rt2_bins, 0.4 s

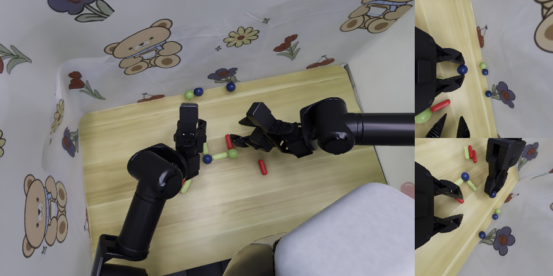R 397 -22 70, 43 43 -79, 68 -73 -2, 47. L 458 112 67, 62 -16 -76, -26 -97 -1, 34. Camera 197 125 956, 21 -5 -98, -22 -97 0

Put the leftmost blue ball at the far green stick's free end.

0 163 117 129 132 134 116 122 110 120 114 126 127 131 255
